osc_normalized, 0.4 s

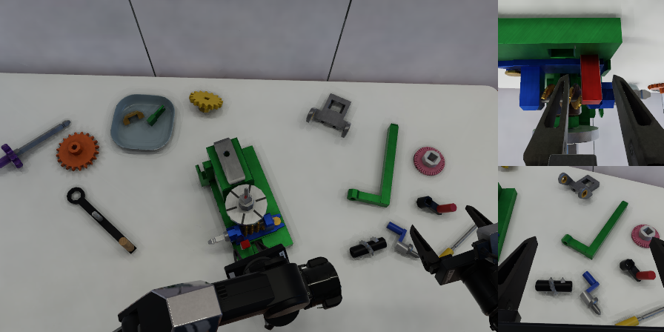R 262 -293 208, 88 32 -35, 34 -94 -1, 96. L 243 12 55, 59 27 -76, -41 91 1, 38. Camera 71 4 894, 38 1 -93, 3 -100 0

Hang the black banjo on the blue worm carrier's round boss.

[0.000, 0.000, 0.000, 0.000, 0.000, 0.000, -1.00, -0.033, -0.017, 0.029, 0.000, 0.000, 0.000, 0.20]
